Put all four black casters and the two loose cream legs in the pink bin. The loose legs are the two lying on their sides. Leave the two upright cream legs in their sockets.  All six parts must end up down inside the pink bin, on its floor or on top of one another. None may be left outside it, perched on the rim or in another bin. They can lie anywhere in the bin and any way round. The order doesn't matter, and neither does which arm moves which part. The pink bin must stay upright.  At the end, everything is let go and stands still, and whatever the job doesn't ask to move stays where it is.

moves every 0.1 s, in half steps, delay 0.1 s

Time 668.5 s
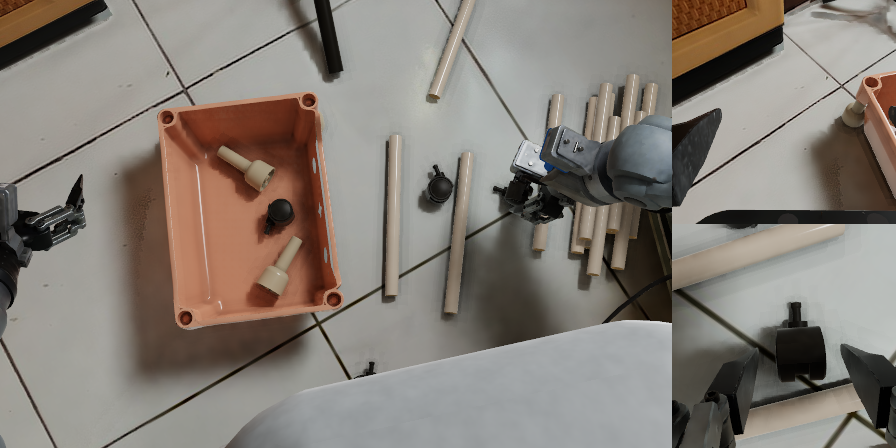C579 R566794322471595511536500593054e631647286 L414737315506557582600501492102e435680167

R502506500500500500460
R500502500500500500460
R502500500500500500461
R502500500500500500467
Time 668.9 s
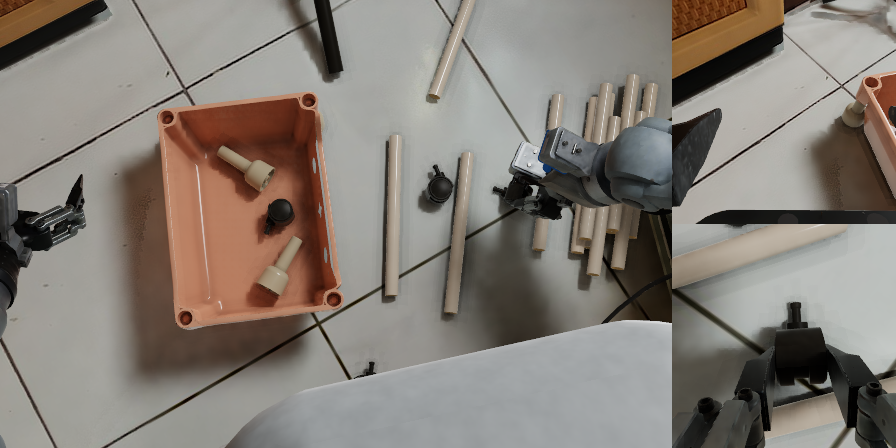C579 R567795322471595511537500593033e631647286 L414737315506557582600501492102e435680167

R502500500500500500467
R500500500500500500467
R496474497
R491446496
R451424491
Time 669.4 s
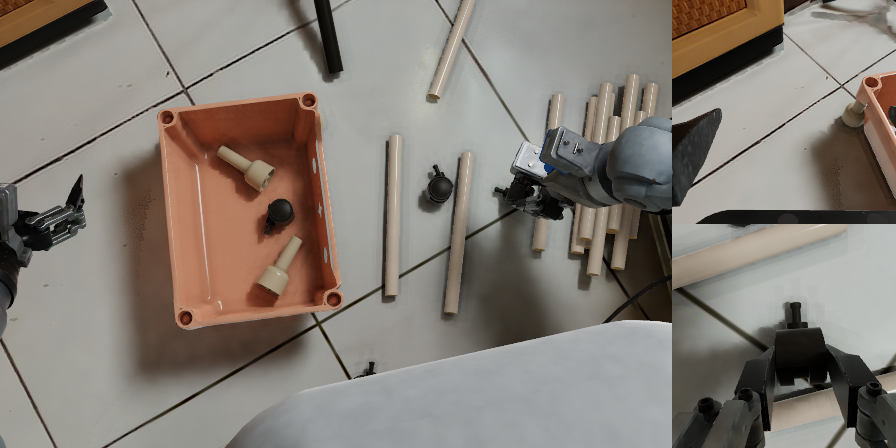C579 R567792322472595511537500593033e631646285 L414737315506557582600501492102e435680167

R413416484
R375422473503498509490
R369434470502500511490
R362450463500498510490
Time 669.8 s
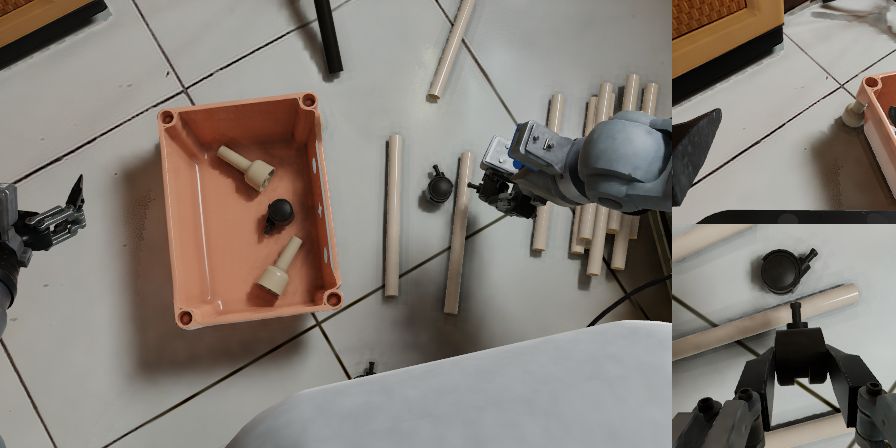C579 R548777318470595513538500593033e632643286 L414737315506557582600501492102e435680167

R360458463503498509490
R361468461503498509490e457554515
R359474457502498511490e449558515
R363484461502500511490
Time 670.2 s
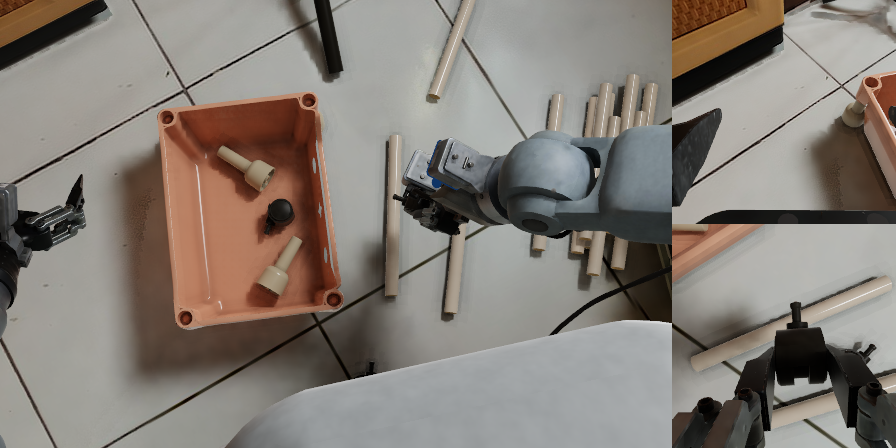C579 R521770312465592515537499593033e623652290 L414737315506557582600501492102e435680167

R363490459503500509490
R367504462501500508490
R368516464501500508490e404558524
R379538470501500506490e395554522
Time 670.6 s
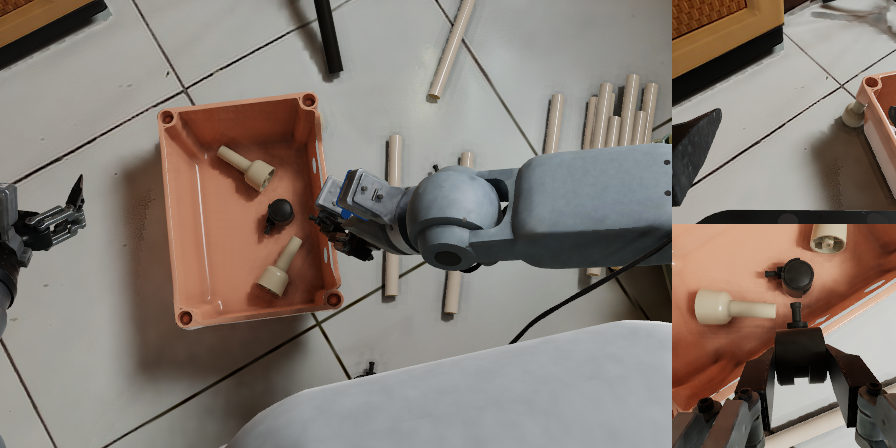C579 R493771304459590516537500593033e607665293 L414737315506557582600501492102e435680167

R381552471503498505490
R408574481
R428588483
R462580497e430526496
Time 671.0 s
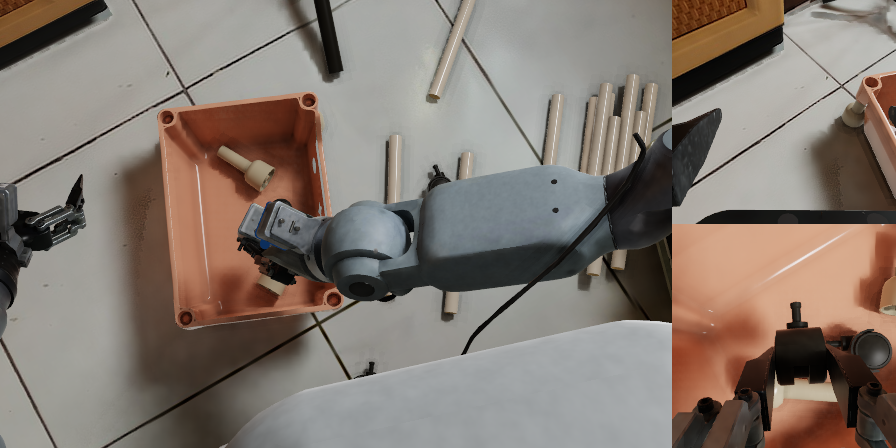C579 R472783299456588517536500593033e588675294 L414737315506557582600501492102e435680167

R481566503e449512501
R494548509
R497534508
R499518504500502500514
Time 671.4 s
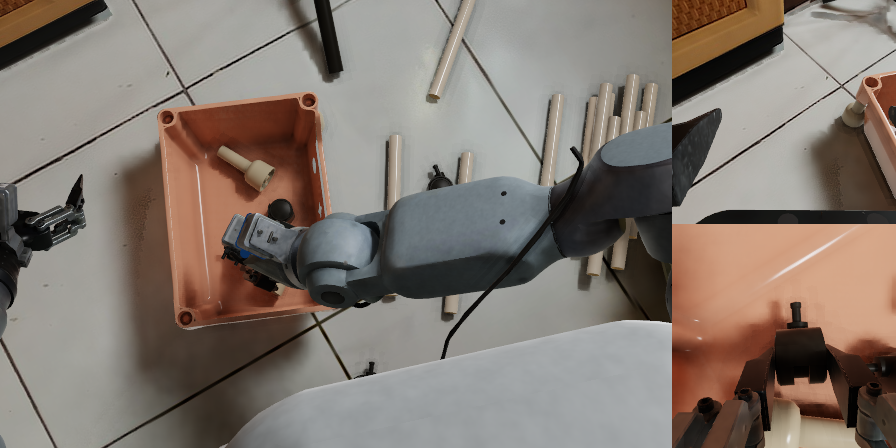C579 R468792300457588517536500593033e579678293 L414737315506557582600501492102e435680167

R500510498500502500512
R500504498500500500511
Re495494507
Re497494508
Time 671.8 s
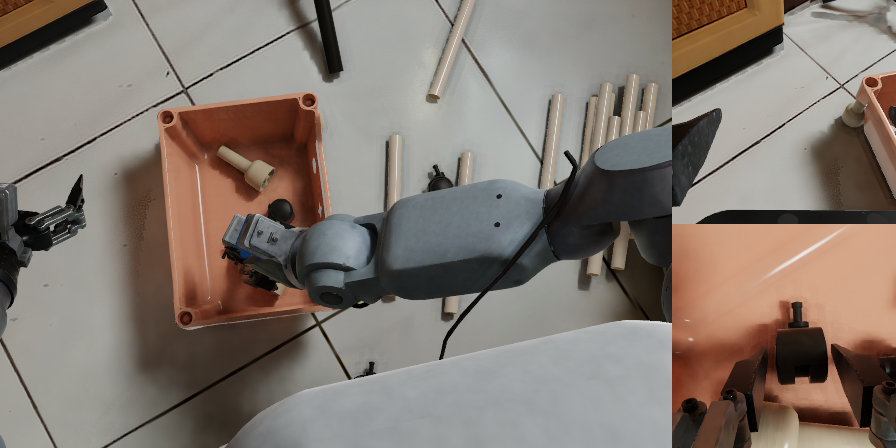C579 R468794299457588517537500593044e578679293 L414737315506557582600501492102e435680167

hold
hold
R513474496
R526448490
